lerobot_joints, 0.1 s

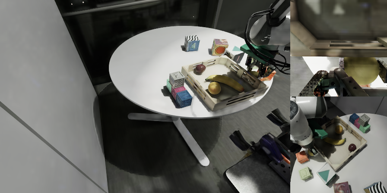R joints -6 31 -14 -131 23 159 60, 476 -195 27, 0 0 -100, 99 -13 0, 56. Camera 147 533 547, 65 -25 -72, -42 -90 -7
{"j1.pos": -5.6, "j2.pos": 31.4, "j3.pos": -13.5, "j4.pos": -130.7, "j5.pos": 22.7, "j6.pos": 159.2, "j7.pos": 60.1, "grip.pos": 64}

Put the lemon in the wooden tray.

{"j1.pos": -5.4, "j2.pos": 31.3, "j3.pos": -13.9, "j4.pos": -130.6, "j5.pos": 22.6, "j6.pos": 158.9, "j7.pos": 60.2, "grip.pos": 19}
